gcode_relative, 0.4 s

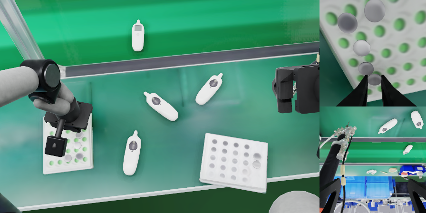R 278 -245 362, 56 2 -83, -2 100 0, 89. L 389 201 25, 0 1 -100, 29 96 1, 18. Camera 11 20 860, 45 -4 -89, -10 -100 0

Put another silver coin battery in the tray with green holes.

T2 G91 G1 X0.8 Y-0.2 Z-0.1 A0.0 B0.0 C0.0 S14.2
